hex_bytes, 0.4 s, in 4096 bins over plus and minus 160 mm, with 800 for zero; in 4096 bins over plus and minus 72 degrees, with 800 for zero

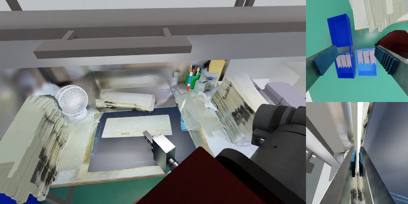R -29 569 362, -59 13 79, 4 99 -14, 5. L -558 327 19, -16 96 25, 98 17 -3, 74. Base. Head -39 45. Camera 664, 0 71 71, 100 0 0

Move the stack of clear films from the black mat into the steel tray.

846761BBA822829857FFF8147ED7BC8018007F90008027FF802800800
